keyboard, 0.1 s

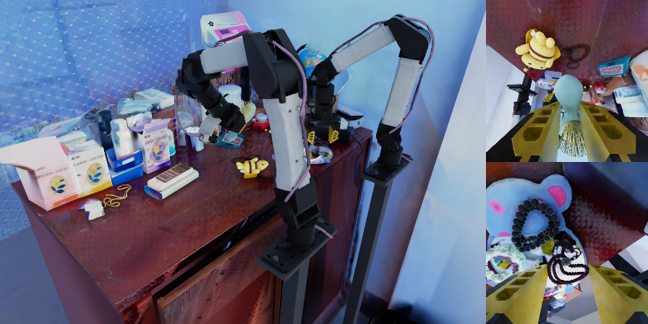R 266 526 1063, 3 100 -3, 100 -3 3, 56. L -21 421 932, 46 79 41, -68 1 74, 24. Camera 564, 0 50 87, 100 0 0

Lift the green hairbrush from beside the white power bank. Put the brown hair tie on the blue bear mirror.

R> f2 x11 L> x11
